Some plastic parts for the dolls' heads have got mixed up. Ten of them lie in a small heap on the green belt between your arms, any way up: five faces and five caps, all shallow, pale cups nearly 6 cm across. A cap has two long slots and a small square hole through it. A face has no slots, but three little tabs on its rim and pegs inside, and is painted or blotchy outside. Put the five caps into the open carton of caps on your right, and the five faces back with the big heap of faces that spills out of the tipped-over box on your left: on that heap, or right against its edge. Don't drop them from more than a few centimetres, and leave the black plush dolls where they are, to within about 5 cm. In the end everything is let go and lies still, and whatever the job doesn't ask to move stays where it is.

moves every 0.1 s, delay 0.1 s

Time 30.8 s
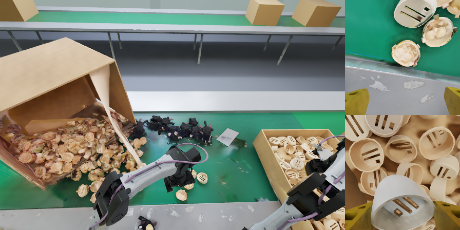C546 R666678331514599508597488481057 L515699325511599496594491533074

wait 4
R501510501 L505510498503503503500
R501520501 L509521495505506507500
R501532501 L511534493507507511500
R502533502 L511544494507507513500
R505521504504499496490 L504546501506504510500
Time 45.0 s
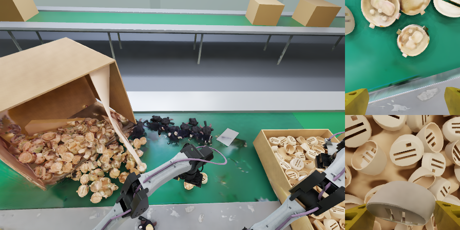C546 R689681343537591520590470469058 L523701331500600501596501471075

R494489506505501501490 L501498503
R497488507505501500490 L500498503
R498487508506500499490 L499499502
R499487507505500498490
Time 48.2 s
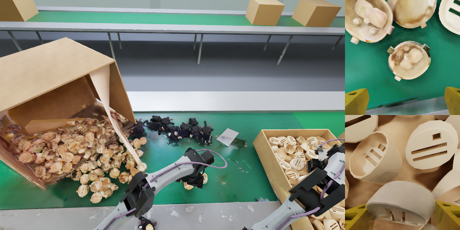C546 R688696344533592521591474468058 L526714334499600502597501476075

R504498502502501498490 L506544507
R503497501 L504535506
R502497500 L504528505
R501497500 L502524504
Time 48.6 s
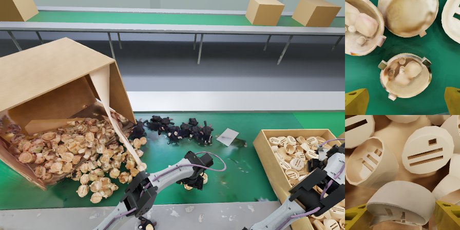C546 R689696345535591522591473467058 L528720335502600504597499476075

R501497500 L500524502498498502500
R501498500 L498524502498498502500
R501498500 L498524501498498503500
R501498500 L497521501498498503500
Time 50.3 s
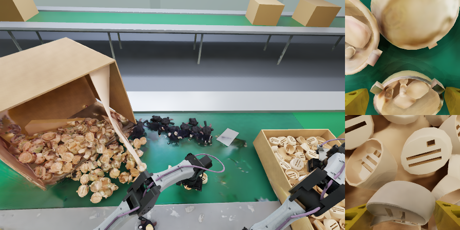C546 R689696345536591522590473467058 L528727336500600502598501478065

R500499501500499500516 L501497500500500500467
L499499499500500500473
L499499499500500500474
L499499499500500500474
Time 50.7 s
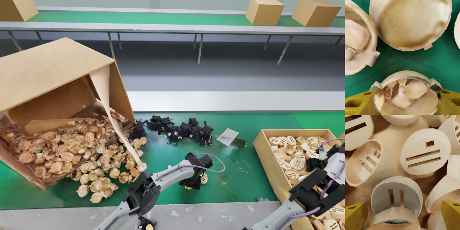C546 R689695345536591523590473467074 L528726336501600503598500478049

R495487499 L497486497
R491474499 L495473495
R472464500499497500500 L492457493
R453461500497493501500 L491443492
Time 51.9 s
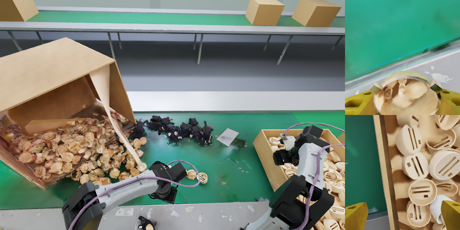C546 R638679349525593526596474501074 L494703313506600508595497470049

R416520495487486503500 L433491494512500493490
R418523494487487503500 L429494498510491496490
R419525493486488503500 L427499509507483498490
R420525493486488502500 L423504514505480500490
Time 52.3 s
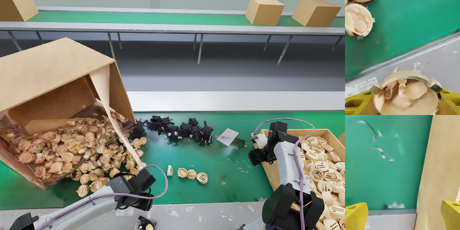C546 R609680351518595525594476524074 L471698309515597519596490474049

R420525493487489501500 L426507530503479501490
R421526493487489501500 L433510539501480501490
R422527492487490500500 L448513553500483501490
R424528494486490499500 L461514563501485500490
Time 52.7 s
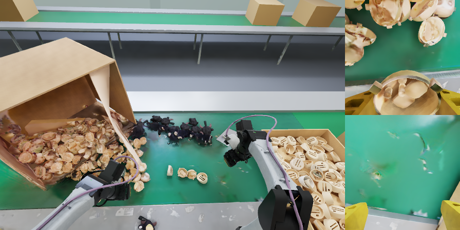C546 R579683352511597522588480544074 L445699318507596526599491506049

R424531496485490499500 L477509563504490499490
R424529499486490498500 L485501562508492498490
R424526500487489498500 L493497542508497498490
R423525499487489498500 L498497526506500498490
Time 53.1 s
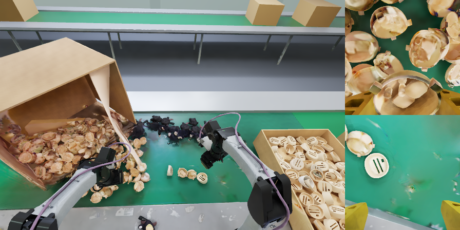C546 R552689353507599515579485560074 L435704333503597525597492522049

R423527498487488498500 L502498514504502499490
R424529496486488498500 L502499510502502499490
R425529495486487497500 L502499510
R427529494485487497500 L502499509
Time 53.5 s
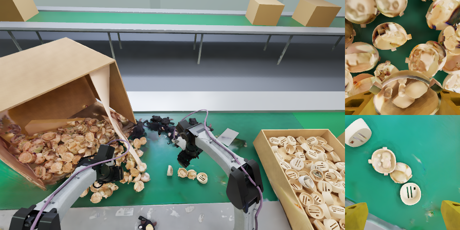C546 R523692356503599511567490574074 L434703336504596527597490522049

R441528492486489496500 L501500508
R456528489486491494500 L500500505
R483525486488496492500 L500500503
R500522486489499492500
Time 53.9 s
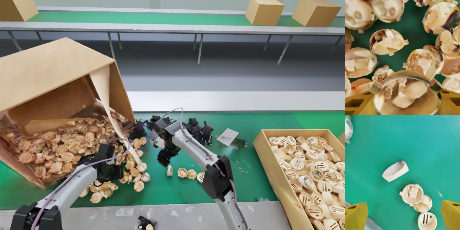C546 R500695358498600506556496582074 L435703338504596528597490521049

R511521486490500491500
R509520489492500492500
R507520492493500493500
R507520494493501494500
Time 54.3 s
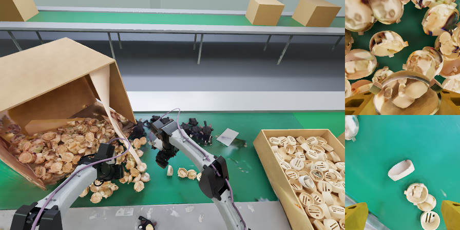C546 R500695355500600503555498583074 L435703338504596528597489520049

R506519495494501495500
R504513496496501496500
R502506497
R502502498
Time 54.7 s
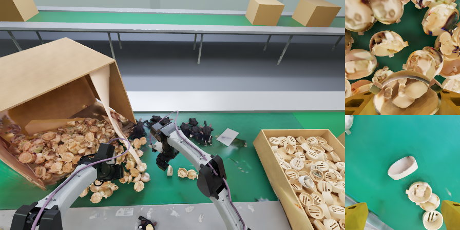C546 R501700354505600498556499583074 L435703338504596528597489520049

R502501500
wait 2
R501510499500487500500 L500513501
R501519498500475500500 L500526502
R500524499501466500500 L500536503
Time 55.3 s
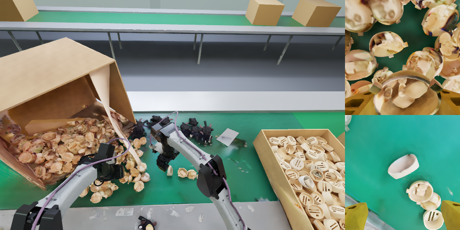C546 R502703353507600495553501585074 L435704339504596529597489520049

R496518504504462504500 L500541500
R491515508507470507500 L500533500
R491515509508480507500 L500524503
R489514511508488507500 L500514502
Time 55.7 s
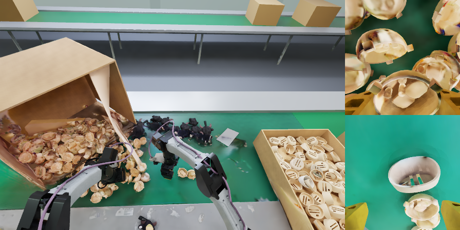C546 R505716350512599491528506596074 L435715339504596527597490521049

R489514512509492507500 L500509500
R489513512508494507500 L500509499
R491514510507496506500 L500509497
R490504511507496506500 L500509497
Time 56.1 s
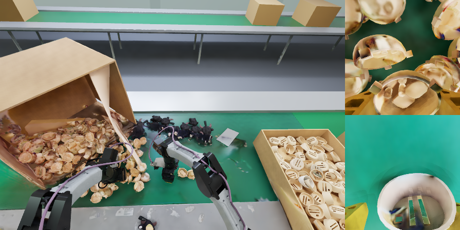C546 R505725350510599493522505597074 L435715341504596528597489521049

R491498510506497505500 L500509497
R492494509505497504500 L500509497
R494493507504497503500 L500509497
R495492506504497503500 L499509497
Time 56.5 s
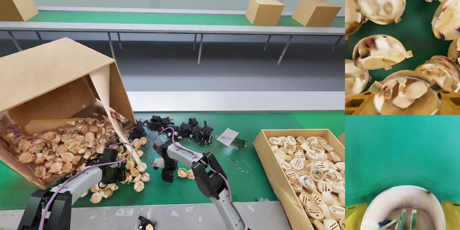C546 R504727351508600495522503598074 L435715341504596528597489521049

R495492505504497503500 L499509497
R496493504503498502500 L500509497
R497492503503498502500 L500509497
R497491502502499502500 L500509497
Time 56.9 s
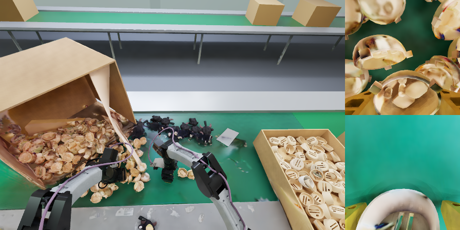C546 R504728352507600497520502598074 L435715341504596528597489521049

R497492502 L500509497
R498494501 L500509497
R499497500 L500509497
L499509497
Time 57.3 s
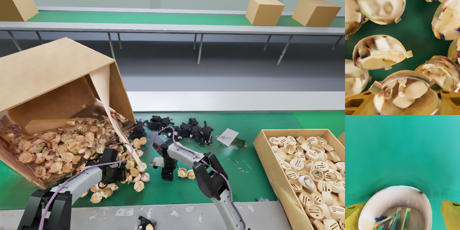C546 R503726353506600499519500598074 L435715341504596529597489521049

L499509497
L500509497
R500500500500500500460 L500509497500500500518
R500500500500500500460 L500509496500500500518
R500500500500500500467 L500509496500500500515
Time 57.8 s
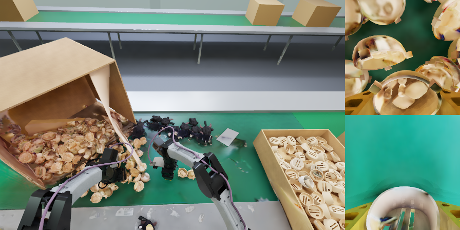C546 R503726353506600499519500598054 L435716341504596529597489520058

R500500500500500500470 L499505495
R500500500500500500470 L500503496
R500500500500500500470 L499503495
R499486500 L499489491
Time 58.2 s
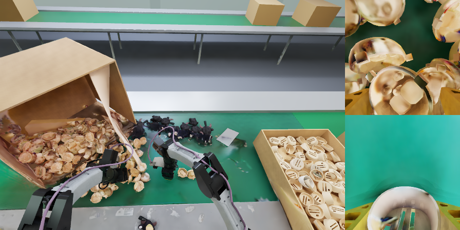C546 R503726353506600499519500598053 L435717341505595530597489520066

R498472500 L500475487
R501456500 L504464477498506502500
R505445499 L508455474501512503500
R529449490501509499490 L514459469503524506500
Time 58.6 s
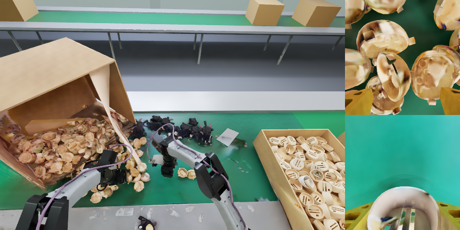C546 R502718354504600500519499598053 L435713336505596528598490519066

R551458483500517498490 L518467464503534508500
R574471476499525497490 L520477459502540510500
R584479479500530497490 L520486453500543511500
R586485482502532497490 L521491454500544512500
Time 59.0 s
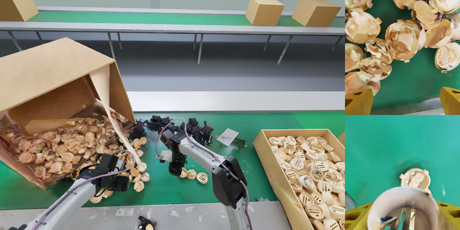C546 R516703347504600501532498595053 L442703327509595531599495487066

R581486484504532498490 L523491459501545512500
R578486484505531499490 L527491466502545512500
R578485484505531500490 L529492472503544512500
R578485483504530499490 L532493479503543512500
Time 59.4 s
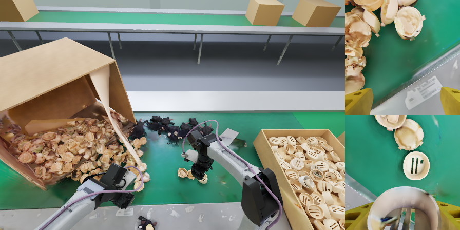C546 R544696340506600503560494580053 L452701315514595527582504443066

R579485482503530499490 L535492486504542512500
R579487479502529498490 L540491495505542511500
R580488475500529498490 L544489502506542510500
R580488474499527499490 L546488508507543508500
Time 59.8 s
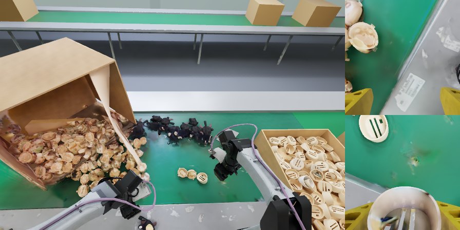C546 R570689336507599509583490555053 L464702308513597520548511413066

R579487474499526499490 L546488512508543507500
R578488473499524500490 L547488519506538505500
R576486474499523500490 L549488523505533504500
R577484477501522501490 L554488538500522501500
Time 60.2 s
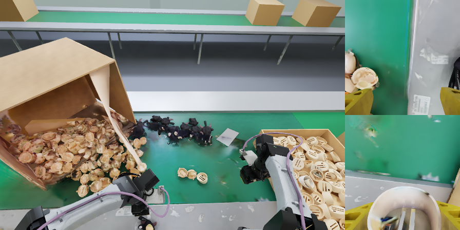C546 R598684327511599507596488524053 L477702311512598516509516402066

R577484479502522501490 L558489548497514500500
R578491479501522502490 L559491558493508498507
R577497479501522503490 L555493561490505498507
R577501479502523504490 L548493559488503499506
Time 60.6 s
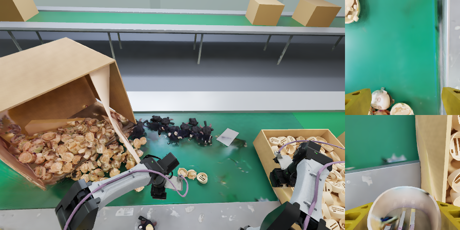C546 R625677319516598507599485493053 L497702328513598513495513401071

R578503479503523503490 L546494555487503500500
R578505479504523503490 L535494539487503501500
R577507479504523503490 L524496525487503502500
R565508483504520503490 L505497503488503504500
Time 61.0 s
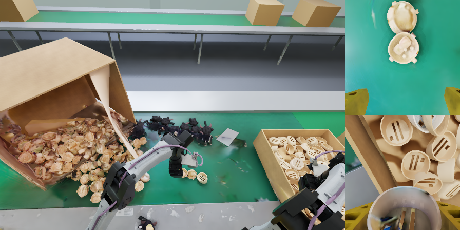C546 R650676310518598505593485466053 L515702352517598507494508401075

R553509487503517504490 L495497490490502504500
R529510494503511505490 L487498482491502505500
R514510499502507505490 L491495486493501502500
R503511501502504505490 L495494491496501500500
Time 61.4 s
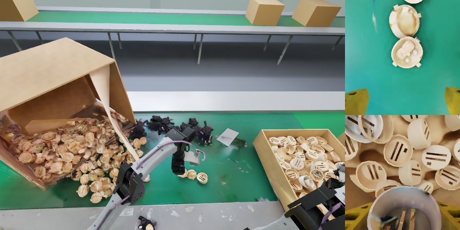C546 R666675306519598505587485452053 L516702353514599501493502400075

R502510501501503504490 L497494493497501500500
R504510502501503504490 L498494495
R504510502501503504490 L498494497
R504510502501502503490 L500493500
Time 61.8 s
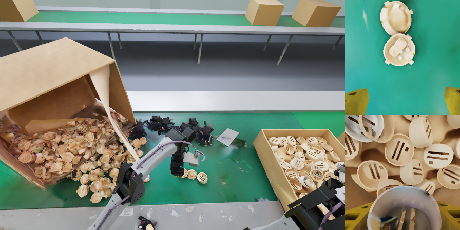C546 R666676306518598505586487451053 L515703351512599497492498400075

R502507501 L501494502
R501503500 L501494502
R501501499 L501494503
R501502499 L501494502
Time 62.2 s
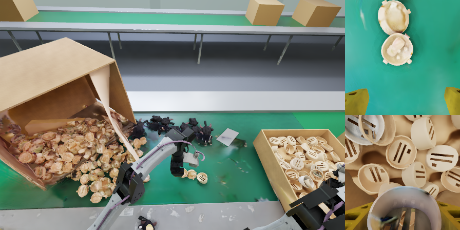C546 R666678307515599505586489450053 L514703351512599496492497400075

R501502499 L502494502
L501496501
L501496501
hold
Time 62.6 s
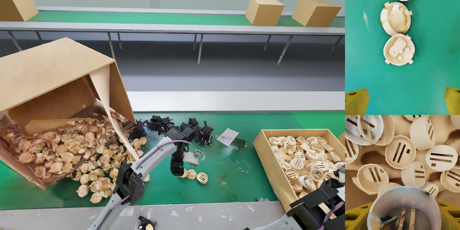C546 R667678306516599506586489450053 L515702351513599497492498400075

hold
hold
hold
hold
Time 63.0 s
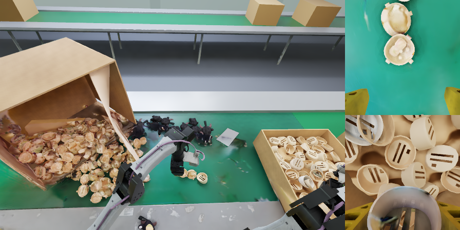C546 R667678306515599506586489450053 L515701351513599497492498400075

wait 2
L500502500
L500502500
R501514500 L503513503
R501528500 L506525506
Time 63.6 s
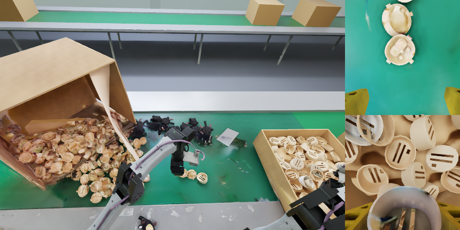C546 R667679307515599506586489450053 L515701351514599498492499400075

R502536500 L510541507
R506532502501500497490 L511557506
R510520504502500494490 L511564504
R511513504502500493490 L511565503
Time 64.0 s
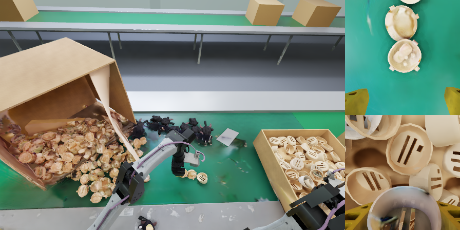C546 R665692306510599503586493450053 L516707353515599499492500400075

R509504503502500494490 L510559502
R508497502502500495490 L510554501
R506493502502500496490 L508542499
R504494501501500497490 L506533498
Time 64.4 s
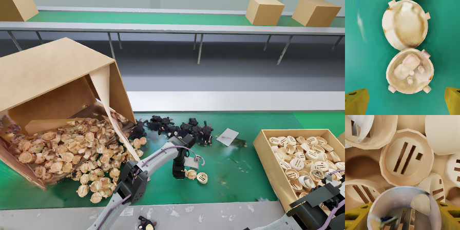C546 R666696306513599505586491450053 L518718354515599499492501400075

R502494501 L503527496497500502500
R501494501 L501526494496499503500
R501494501 L500526493496499503500
R501494500 L499523493496500503500
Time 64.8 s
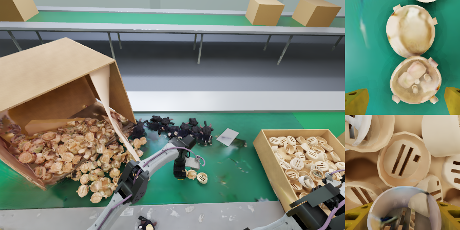C546 R667696306514599505586491450053 L519721355516599500492502400075

R501494500 L499515494497500502500
R501494501 L500505497
R501495501 L501499500
R501495500 L501498500
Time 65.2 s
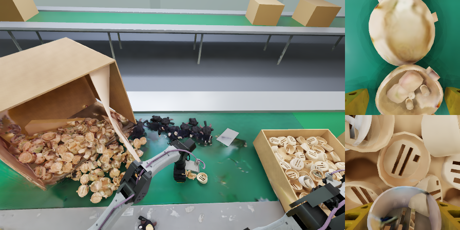C546 R667695306514599505586490450053 L519726353513599497492498400075

R501496500 L501498500
R501498501 L501498500
R500499500 L500498500
L500498501
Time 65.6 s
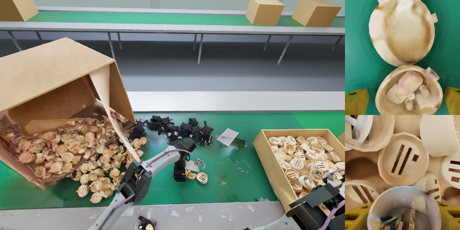C546 R667695306515599505586490450053 L519726353514599497492498400075

L500498501
L500498501
L500498501
L500498501
R501499501500500500518 L500498501500500500460
R500499500500500500518 L500498501500500500460
R500500500500500500516 L500498501500500500466
R499502500 L500498501501500500473
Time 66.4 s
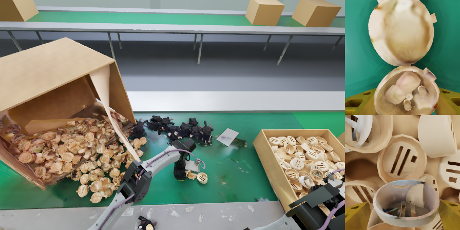C546 R668694307516599506586489450070 L519726353514599497492498400050

R499502500 L500499500500500500473
R499502500 L500500500500500500473
R495488499 L497486501
R492475499 L495472501
R474464504499495500500 L492456498
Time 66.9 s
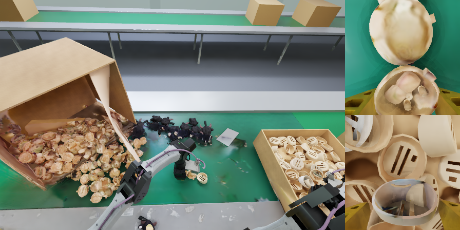C546 R667693306515599505586490450070 L519725353514599497492498400050

R458459508499491501500 L488446495
R433472515497483503500 L474447478502497500490
R418489519496478505500 L463446465506493498490
R411507519494475507500 L452452449509488497490
